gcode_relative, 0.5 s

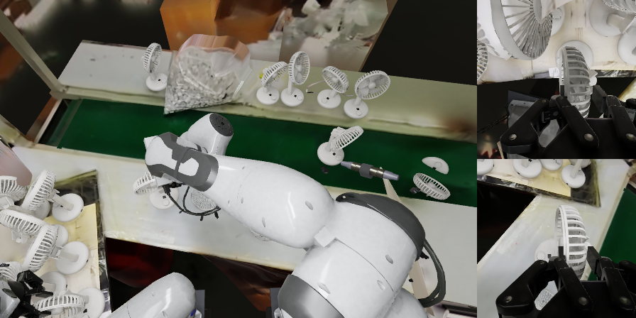R 399 241 253, 0 63 -78, 92 31 25, 39. L 44 505 229, -10 -15 -98, 96 23 -13, 43. Camera 26 -1 1052, 47 -1 -88, -3 -100 0

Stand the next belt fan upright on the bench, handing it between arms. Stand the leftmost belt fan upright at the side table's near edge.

T1 G91 G1 X0.1 Y0.3 Z-0.8 A0.0 B0.0 C0.0 S0.3
T2 G91 G1 X-0.1 Y0.4 Z1.4 A0.1 B-0.1 C0.2 S72.3
